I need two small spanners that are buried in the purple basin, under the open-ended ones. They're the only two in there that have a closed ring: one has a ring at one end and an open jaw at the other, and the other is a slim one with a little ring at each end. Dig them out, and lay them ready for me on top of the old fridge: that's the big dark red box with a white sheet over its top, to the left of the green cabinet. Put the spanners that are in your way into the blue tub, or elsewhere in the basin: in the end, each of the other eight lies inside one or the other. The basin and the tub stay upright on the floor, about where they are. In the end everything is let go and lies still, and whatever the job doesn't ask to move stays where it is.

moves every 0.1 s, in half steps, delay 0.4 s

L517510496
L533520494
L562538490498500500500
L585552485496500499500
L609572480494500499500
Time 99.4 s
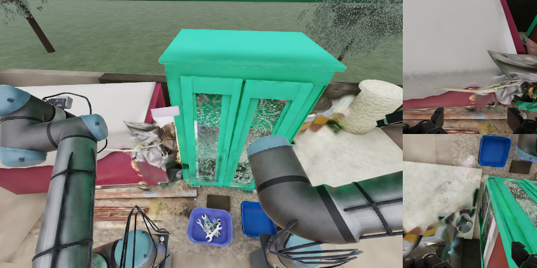C547 R649586336501587549400501499088 L381625361497588548600501503088

L630586476492500499500
L645600472492500499500
L655610470490500501500
L657618468490500501500
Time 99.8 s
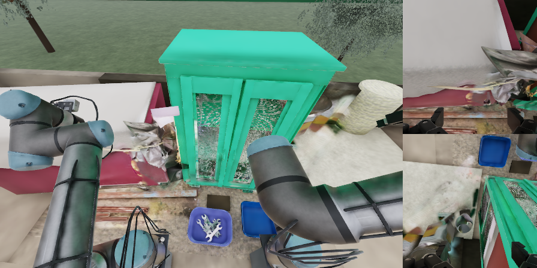C547 R649586336501587549400501499088 L390631360497589546600501503088

L659624468488498500500
L657628468488498500500
L655630468488498500500
L653634467488500500500
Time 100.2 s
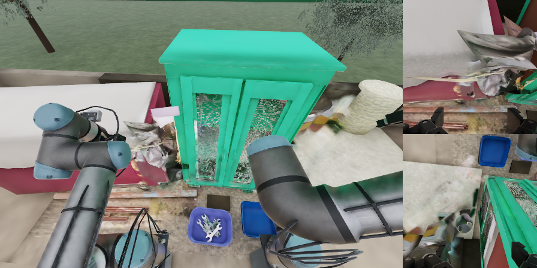C547 R649586336501587549400501499088 L408644357498590543600501503088

L651638467488500500500
L647642467488500498500
L645644466486500498500
L642648466486500498500
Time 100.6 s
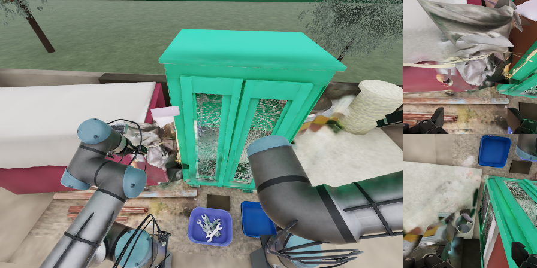C547 R649586336501587549400501499088 L428659353498593538600501504088

L640650465486500500500
L636654465486498500500
L634656465486498500500
L630660464486498500500
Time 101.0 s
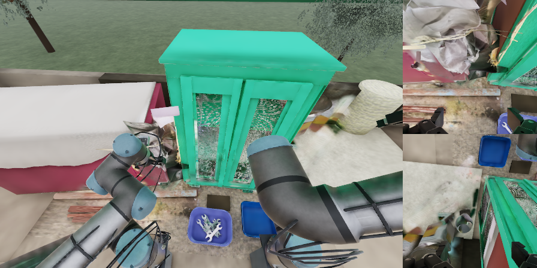C547 R649586336501587549400501499088 L445676349498595532600501504088

L628662464486498500500
L624664463484500500500
L620666463484500500500
L616670460484500498500
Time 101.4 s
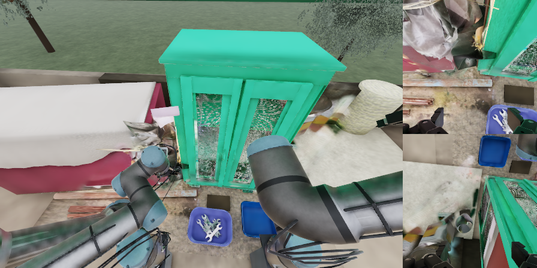C547 R649586336501587549400501499088 L460693346498596527600501504088

L612672460486500498500
L608674459486500498500
L604674457486498498500
L600676456486498500500
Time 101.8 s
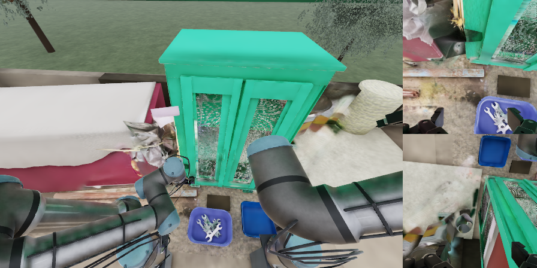C547 R649586336501587549400501499088 L477715342498598520600501504088

L596678456486498500500
L592682455486500500500
L592682455486500498500
L591684453486500498500
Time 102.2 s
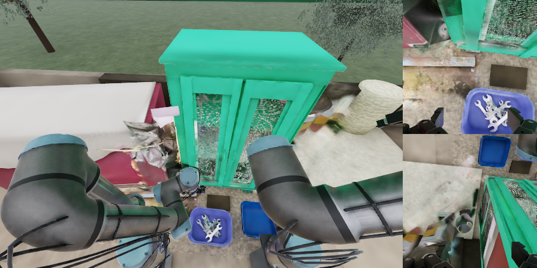C547 R649586336501587549400501499088 L489733338499599515600500504088

L589684449488500498500
L586684442488498498500
L585682438488498498500
L582672430490498499500
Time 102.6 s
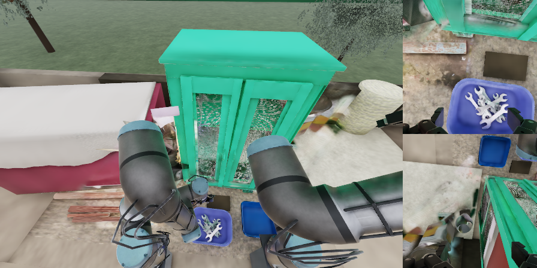C547 R649586336501587549400501499088 L500755332499600510600500505088

L578662423490500499500
L569638420492500499500
L559618419492500499500
L546590427
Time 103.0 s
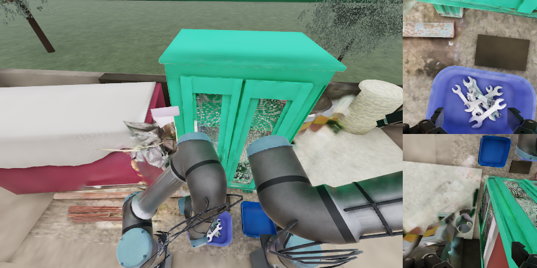C547 R649586336501587549400501499088 L512779325500600504600500505088

L535568434
L524544453
L514526470
L508514483
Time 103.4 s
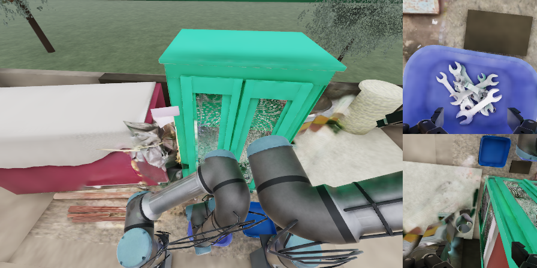C547 R649586336501587549400501499088 L519793316500600501600500505088

L503508492
L502504496
hold
hold
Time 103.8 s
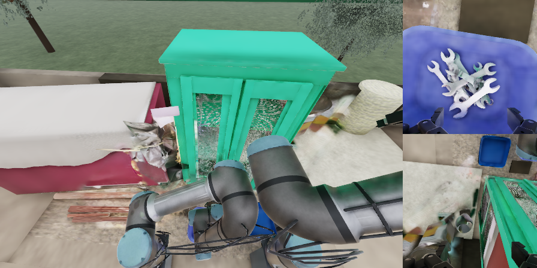C547 R649586336501587549400501499088 L522798311500600500600500505088

hold
hold
L499508492496520503460
L498518486493540505460
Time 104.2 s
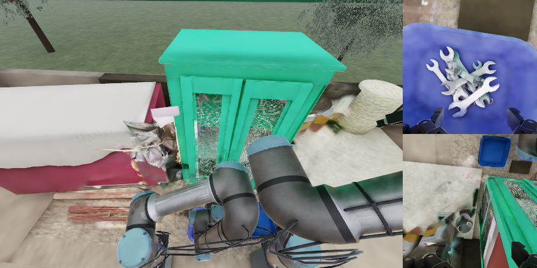C547 R649586336501587549400501499088 L522798310500600500600500505088

L494524481489560509460
L495528479489574511490
L495528477488580513468
L495528479488584513483
L495528477488586515492
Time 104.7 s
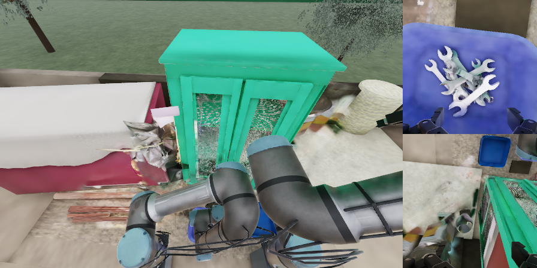C547 R649586336501587549400501499088 L522800309498600498600502492065

L493528477490586515492
L493530477492584515500
L493530477492580515500
L494524483495560511500
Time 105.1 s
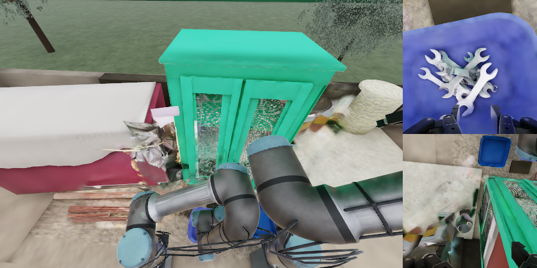C547 R649586336501587549400501499088 L522803307493600495593505462041

L495516489497540508500
L497510494498522504500
L498504498500510502500
hold
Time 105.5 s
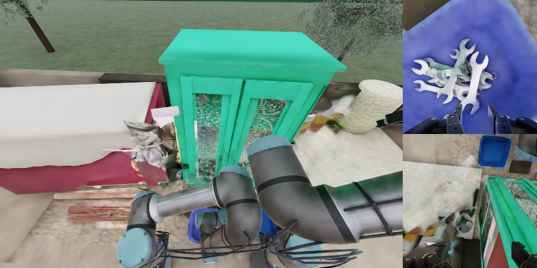C547 R649586336501587549400501499088 L521807304484599495572508432040

hold
hold
hold
hold
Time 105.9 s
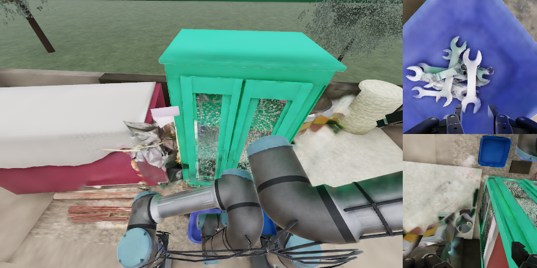C547 R649586336501587549400501499088 L521808303483598496568509427040

L500514502499500504500
L501528504499498510500
L501546506500496516500
L501560508499496524500
L499568508499494524500
L497574508499496524500
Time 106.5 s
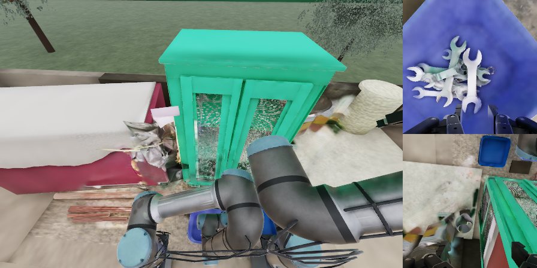C547 R649586336501587549400501499088 L521809303481598496567510427040

L493570507498496518500
L491566505498498512500
L490556503499498506500
L490548501
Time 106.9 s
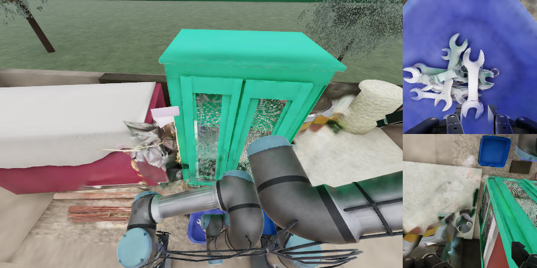C547 R649586336501587549400501499088 L521817304472596495567516428040

L490538499
L492530499
L494520499
L496514499
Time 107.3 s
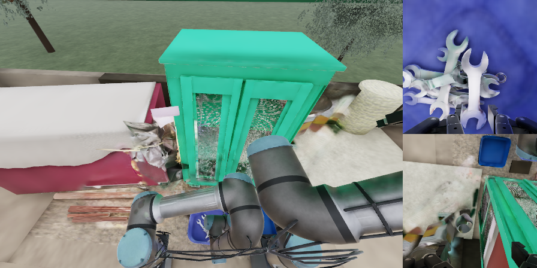C547 R649586336501587549400501499088 L520824305468595495567519428040

L498508500500500500460
L500506500500500500460
L500504500500500500460
hold
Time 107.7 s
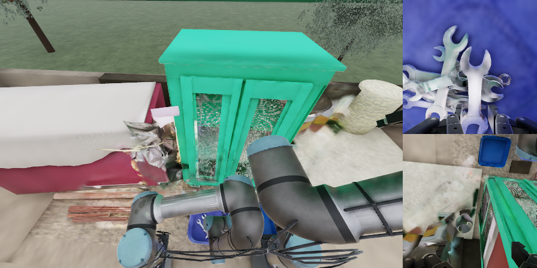C547 R649586336501587549400501499088 L519827304468595495567519428040

L500500500500498500473
L500500500500498500473
L500500500500498500473
hold
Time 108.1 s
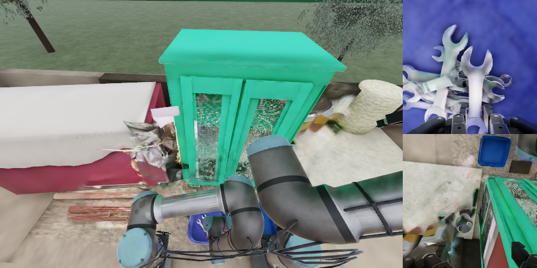C547 R649586336501587549400501499088 L519827305468595495567519428028

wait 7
L500488500
L502476500
L504452501
L506428501
L510400501
L514378502
